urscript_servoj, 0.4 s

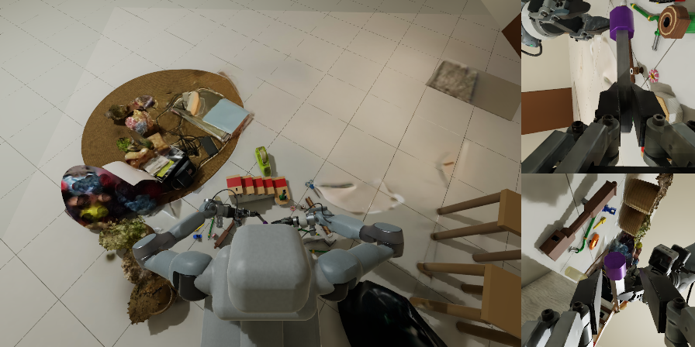R joints -23 33 -68 86 -93 10 48, 258 -64 211, -6 95 -32, -44 26 86, 34. L joints 43 -40 33 -84 76 -43 -26, 309 20 210, -1 -94 -34, -6 34 -94, 10. Camera 27 25 1453, 41 -1 -91, 0 -100 2
servoj([-0.3972, 0.5687, -1.1869, 1.4982, -1.6162, 0.1798, 0.8342]) # right
rq_move(170) # right
servoj([0.7543, -0.6980, 0.5676, -1.4681, 1.3233, -0.7589, -0.4453]) # left
rq_move(230) # left

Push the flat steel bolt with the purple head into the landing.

servoj([-0.4024, 0.5723, -1.1841, 1.4915, -1.6141, 0.1743, 0.8327]) # right
rq_move(168) # right
servoj([0.6569, -0.6993, 0.7001, -1.4195, 1.3456, -0.7517, -0.5427]) # left
rq_move(255) # left
